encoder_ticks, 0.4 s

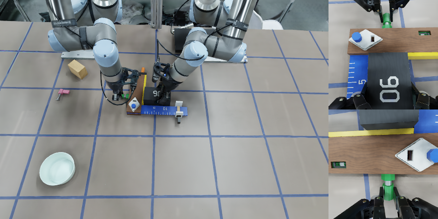R joints 101 -80 130 -135 -89 -76, 360 -161 24, -12 0 -99, 99 -5 -12, 21. L joints -106 -106 -130 -28 65 76, 371 10 38, -2 -42 -91, -100 6 0, 71. Camera 891 -2 803, -51 5 -86, 1 100 5
3196,1139,3531,511,1037,1184,21,838,839,564,1735,2792,2918,71

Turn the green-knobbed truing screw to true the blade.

3172,1217,3400,739,1073,1155,36,838,839,564,1735,2792,2918,31
